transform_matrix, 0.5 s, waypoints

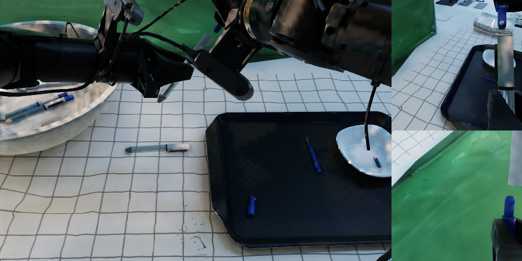R 439 -10 291, 88 18 -45, 13 81 58, 10. L 412 57 220, 34 -89 -30, -92 -38 8, 13. Camera 9 48 518, 67 -3 -74, -1 -100 3
right matrix: -0.465 0.128 0.876 0.439 0.564 0.805 0.181 -0.010 -0.682 0.579 -0.447 0.291; gripper: 0.010
left matrix: 0.187 -0.922 0.340 0.412 -0.247 -0.379 -0.892 0.057 0.951 0.083 -0.299 0.220; gripper: 0.013

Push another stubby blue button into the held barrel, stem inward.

right matrix: -0.458 0.118 0.881 0.438 0.572 0.798 0.190 -0.009 -0.680 0.591 -0.433 0.298; gripper: 0.000
left matrix: 0.187 -0.922 0.340 0.412 -0.247 -0.379 -0.892 0.057 0.951 0.082 -0.298 0.221; gripper: 0.000
